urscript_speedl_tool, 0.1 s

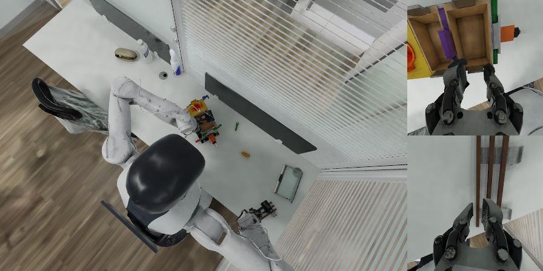R 346 1269 -223, 45 89 10, 51 -16 -85, 16. L -17 1125 299, 31 94 13, 36 1 -93, 29. Camera 1312, 1 98 22, 100 -1 0

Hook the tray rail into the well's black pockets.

speedl(in_tool([-0.003, 0.005, 0.052, 0.00, 0.00, 0.00]), a=5) # right
rq_move(222) # right
speedl(in_tool([0.000, 0.000, 0.000, 0.00, 0.00, 0.00]), a=5) # left
rq_move(255) # left
